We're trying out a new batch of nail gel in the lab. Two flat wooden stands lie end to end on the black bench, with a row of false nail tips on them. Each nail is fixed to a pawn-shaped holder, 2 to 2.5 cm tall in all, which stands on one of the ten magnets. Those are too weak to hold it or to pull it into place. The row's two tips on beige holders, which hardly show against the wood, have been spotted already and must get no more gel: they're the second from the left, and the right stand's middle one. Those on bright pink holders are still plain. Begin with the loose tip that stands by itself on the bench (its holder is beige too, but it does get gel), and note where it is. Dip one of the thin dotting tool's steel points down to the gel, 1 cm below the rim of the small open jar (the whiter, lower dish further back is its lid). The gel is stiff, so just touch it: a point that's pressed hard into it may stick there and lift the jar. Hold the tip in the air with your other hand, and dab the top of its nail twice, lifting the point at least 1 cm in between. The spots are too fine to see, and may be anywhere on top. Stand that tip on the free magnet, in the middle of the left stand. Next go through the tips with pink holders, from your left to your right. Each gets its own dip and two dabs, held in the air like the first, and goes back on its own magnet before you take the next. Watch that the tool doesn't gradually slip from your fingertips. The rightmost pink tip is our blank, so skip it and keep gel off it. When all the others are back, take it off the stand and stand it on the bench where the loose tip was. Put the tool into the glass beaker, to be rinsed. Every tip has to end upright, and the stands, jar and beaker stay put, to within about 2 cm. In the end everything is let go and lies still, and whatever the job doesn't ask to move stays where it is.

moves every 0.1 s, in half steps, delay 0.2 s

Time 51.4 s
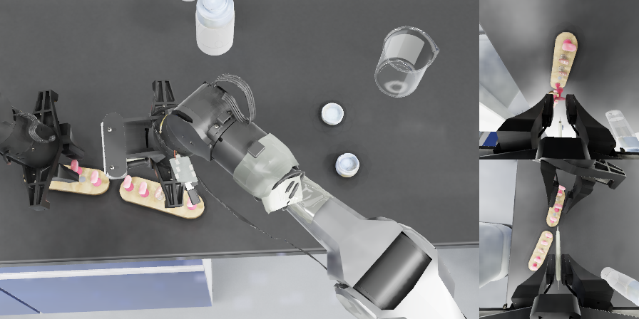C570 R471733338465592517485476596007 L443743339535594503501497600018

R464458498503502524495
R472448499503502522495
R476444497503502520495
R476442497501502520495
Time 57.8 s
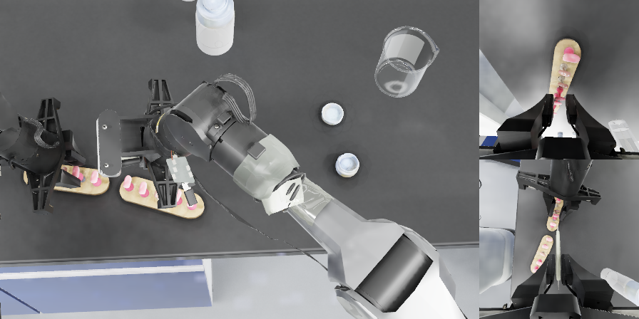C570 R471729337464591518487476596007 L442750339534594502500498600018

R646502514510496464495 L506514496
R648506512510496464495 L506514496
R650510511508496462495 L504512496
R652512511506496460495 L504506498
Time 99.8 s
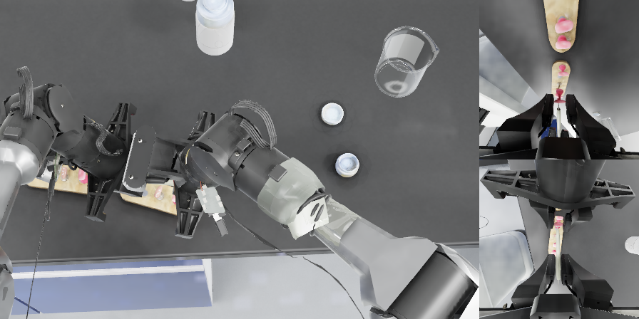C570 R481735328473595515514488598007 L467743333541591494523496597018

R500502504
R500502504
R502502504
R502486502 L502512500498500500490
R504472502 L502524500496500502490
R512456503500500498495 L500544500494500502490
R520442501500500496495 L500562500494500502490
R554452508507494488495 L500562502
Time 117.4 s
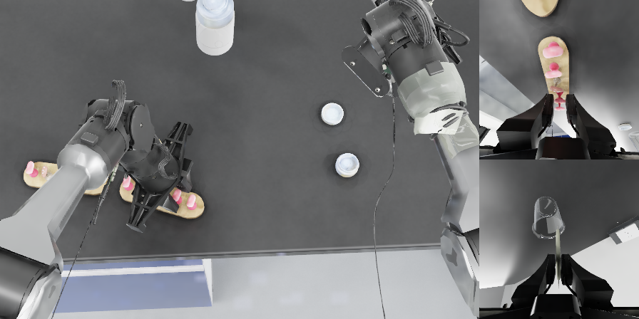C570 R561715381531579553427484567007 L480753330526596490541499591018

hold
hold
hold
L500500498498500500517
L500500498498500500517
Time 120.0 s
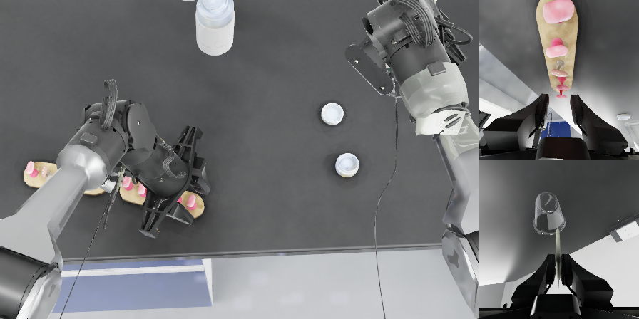C570 R561714381532578554427484567007 L486752327538591485537500593033

L502494500
L500494500
L500496500
hold
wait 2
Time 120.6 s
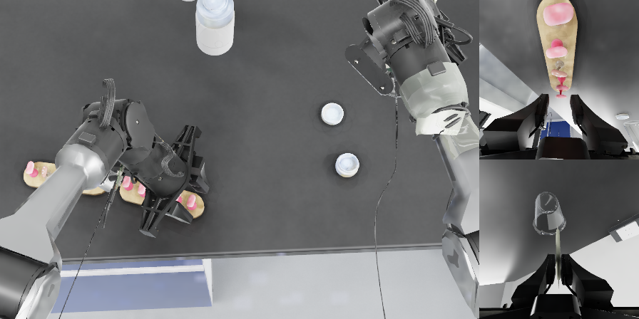C570 R561714381532578554427484567007 L486751327538591485537500593033

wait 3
L500508502
L502516502500502498500
L502516502
L500514502
L500516502
L498516500
L498516500
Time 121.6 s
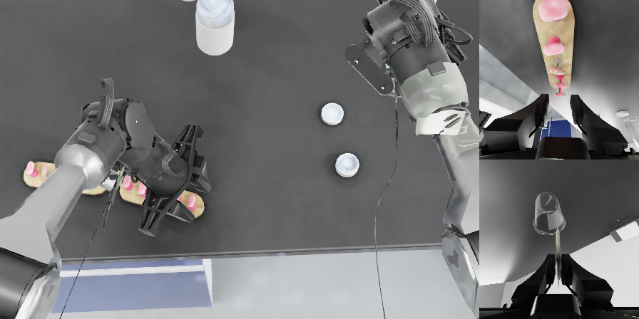C570 R561714381532578554427484567007 L486751327539591485538499592033

L498516500
L498514500
L498510498
L500506498500500502476
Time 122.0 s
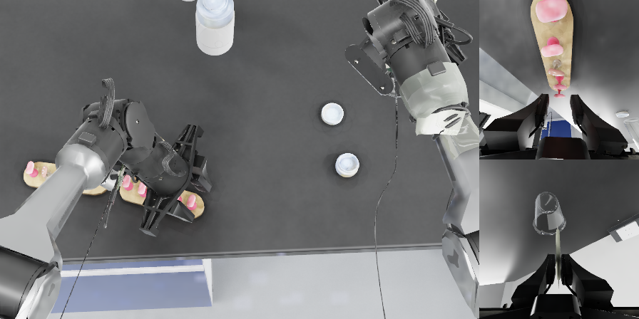C570 R561714381532578554427484567007 L486751328539591485538498592033

L500502498500500502476
L500502500500500500488
L498500500500500500493
L498500500500500502493
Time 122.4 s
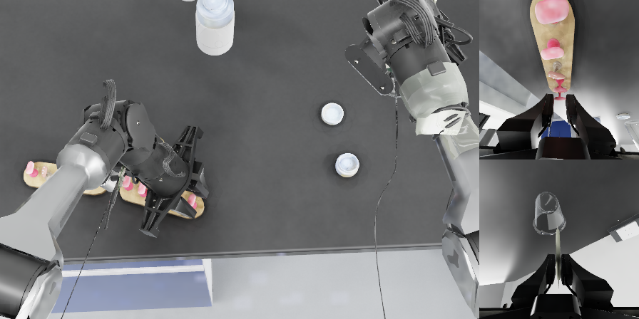C570 R561714381532578554427484567007 L486752328539591485538499592018

L500500500500500500493
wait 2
L500484500
L500470500
L500446500
L500424504504500498490
L500420536510492496490
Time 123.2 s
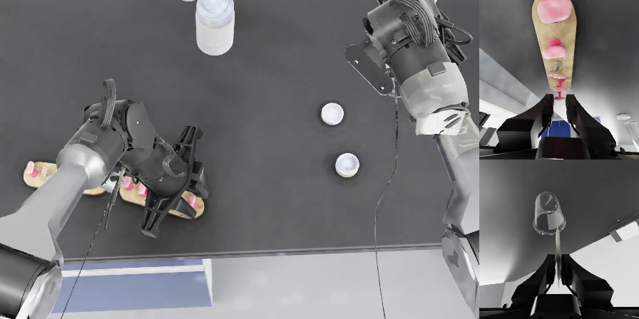C570 R561714381532578554427484567007 L486752328539591485537500593018

L503428564512482495490
L504442600514470493490
L503454620512462493490
L503470620510462492490
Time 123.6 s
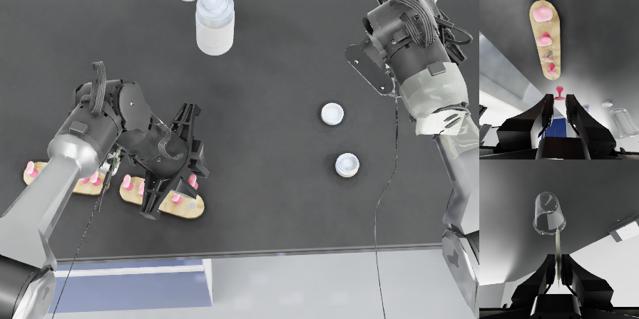C570 R561714381532578554427484567007 L487741334541591491532495595018

L503474610508464494490
L499520566498472500490
L495564530486480505490
L496572506486488505490
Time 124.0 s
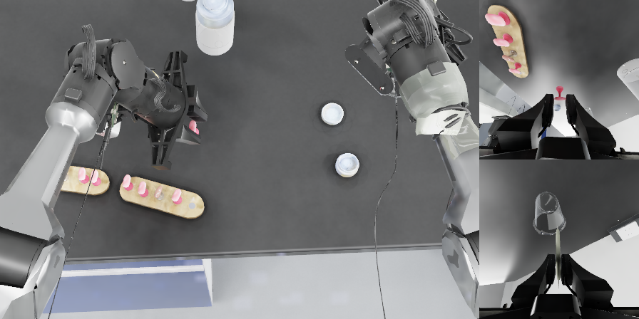C570 R561714381532578554427484567007 L487739353544590503511491599018

L496558504492494506490
L500520508
L502496510
L502486508
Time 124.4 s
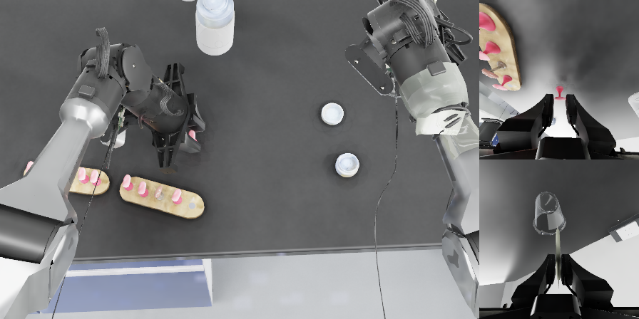C570 R561714381532578554427484567007 L485752353541591497505501600018

L504482508506498498490
L504482508506498498490
L504482508506498498490
L502484506
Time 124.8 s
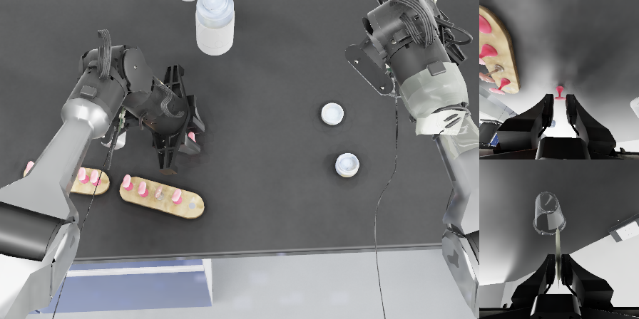C570 R561714381532578554427484567007 L485754353541591496504502600018

L502484504
L502486502
L502490502
L502496500
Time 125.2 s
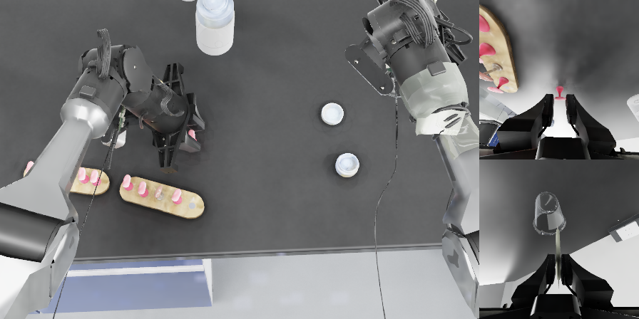C570 R561714381532578554427484567007 L485753354541591498504501600018

hold
hold
L502500500500500496490
L502502500500502494490
R506512502 L504506502500502490490
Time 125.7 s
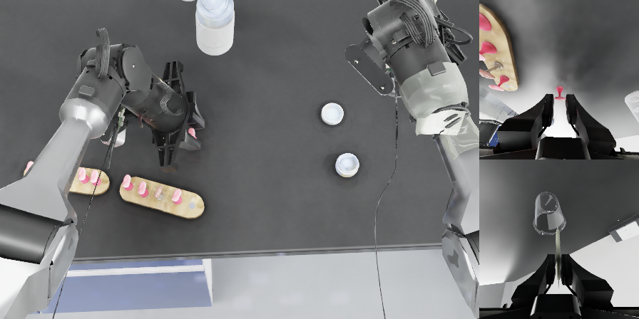C570 R561714381532578554427484567007 L485752354541591499504500600018

R514526505 L502508502499502486490
R514564507 L502512502499500488490
R516596507 L498518502498500492490
R514606507 L498518502
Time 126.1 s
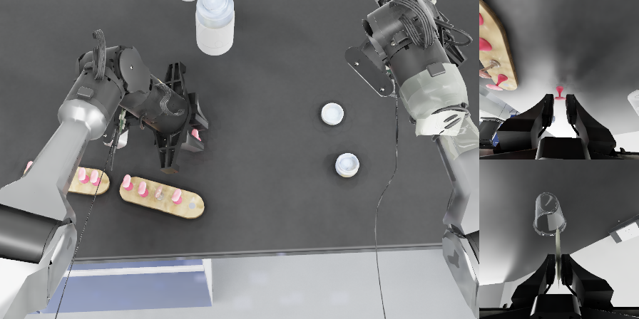C570 R561716381532578554426485566007 L486752354545589498505499600018

R510602506 L500514500
R508580506 L500512498498500498518
R508564502 L500514498496500498518
R510540500498502502514 L500512498496500500512
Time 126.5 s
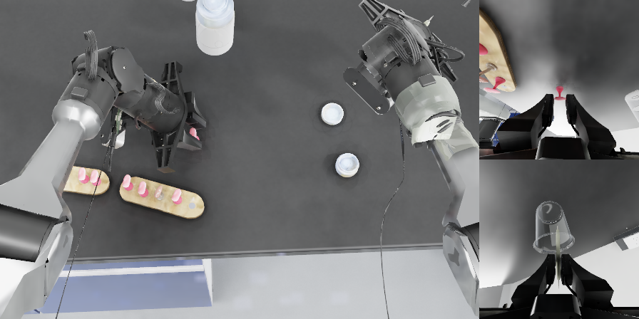C570 R563730381532578555426484566007 L486753355547588499504498600020

R510526500498502502507 L500510500
R510520498 L500508500
R510520496 L500504500
R510520496
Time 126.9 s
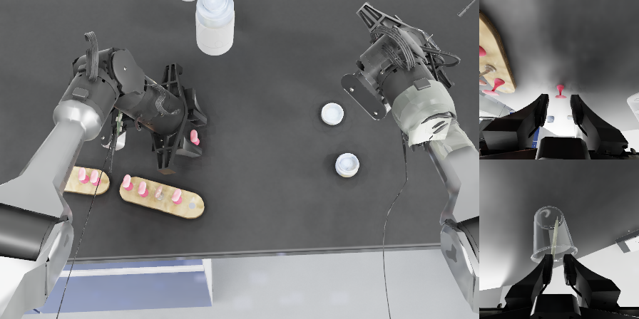C570 R562734382531577555426483565016 L486754354547588499504499600034

R510520496
R508516498
R504512498 L500484498
R502506498 L500470498
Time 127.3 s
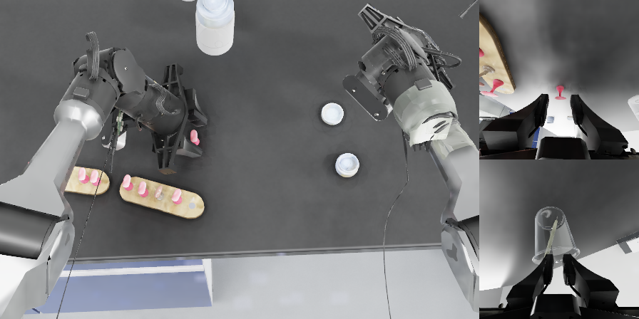C570 R563735382532578555426484566014 L486754354547588498504500600034

L496444500506500496500
L492420502512500495500
R500482500 L490422502514500495500
R500466500 L490438500512500495500
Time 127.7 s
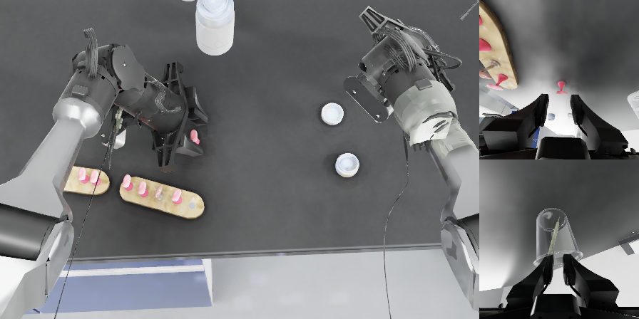C570 R564736381532578554427484566014 L486750354548588498504500600034

R500436498 L494466496506500498500
R500408498 L498484496
R500410496 L500492496
R500426496 L500494496
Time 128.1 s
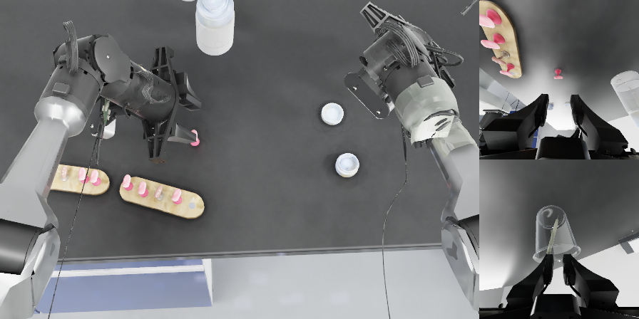C570 R564732382532578553427484567014 L484741355550586503503494600034

R500456496 L500494498
R500474496 L500494498
R500482498 L500494498
R498482498 L500496498
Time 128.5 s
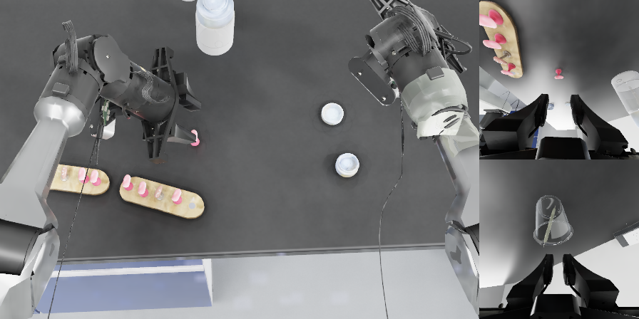C570 R564724382532578553427485567014 L484741355550586503503495600034

R498482500
R498482500
R498484500
R498488500
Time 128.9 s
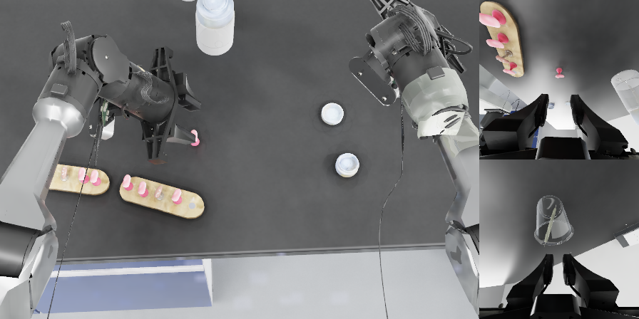C570 R564724381532578553427485567014 L484740354550586503503494600034

R500494500
hold
hold
hold
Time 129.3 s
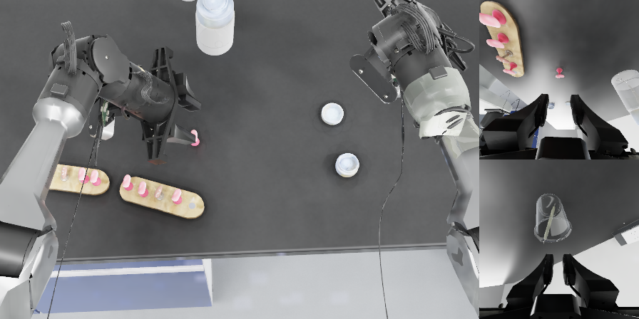C570 R564721381532578554427484566014 L484740354550586503503494600034

hold
hold
hold
hold
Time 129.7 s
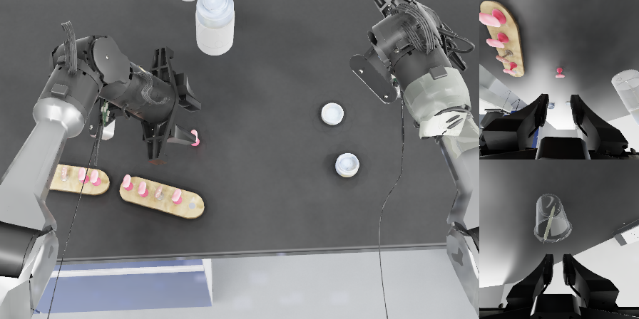C570 R564721381532578554427484566014 L484740354550586503503494600034

hold
hold
hold
hold
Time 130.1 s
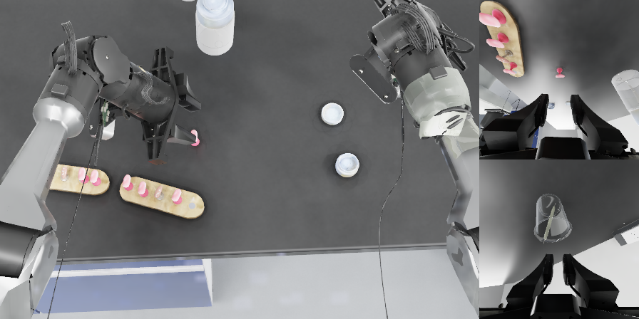C570 R564721381532578554427484566014 L484740354550586503503494600034

hold
hold
hold
hold
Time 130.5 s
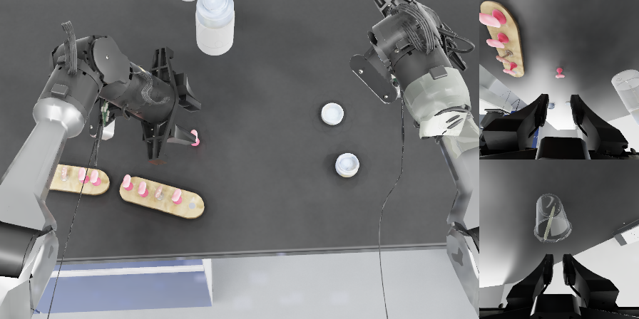C570 R564721381532578554427484566014 L484740354550586503503494600034

done
